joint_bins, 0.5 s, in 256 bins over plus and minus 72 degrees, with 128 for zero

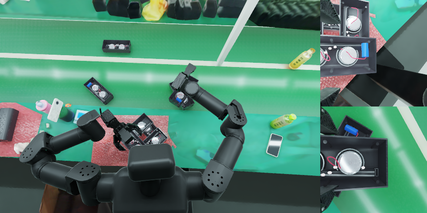R joints -72 -36 79 -84 -143 4 -84, 570 -192 153, 27 -19 -94, -59 -81 0, 92. L joints -49 69 -56 -146 12 24 -84, 199 117 230, -36 -35 -86, -69 73 0, 108. Camera 51 -47 1244, 34 2 -94, 0 -100 -2

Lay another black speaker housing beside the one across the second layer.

126 128 130 128 127 127 129 123 128 128 128 128 128 128 128 255
